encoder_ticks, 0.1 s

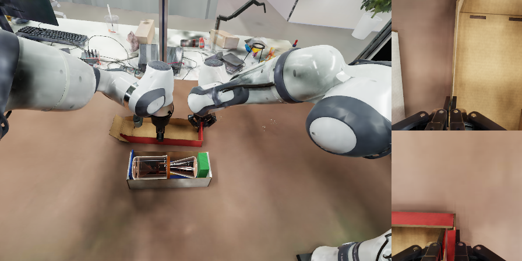R joints 42 47 -13 -91 14 135 25, 586 -166 17, -2 -1 -100, -4 -100 1, 15. L joints -51 49 7 -81 -8 129 -130, 511 18 43, -2 0 -100, 100 -2 -2, 4. Camera 3 2 717, 63 -16 -76, -9 -99 13
2528,2582,1899,1016,2204,3587,2331,15,1465,2610,2133,1122,1958,3521,575,4

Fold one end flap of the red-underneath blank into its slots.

2531,2583,1895,1023,2202,3595,2334,16,1457,2607,2142,1085,1957,3563,554,0
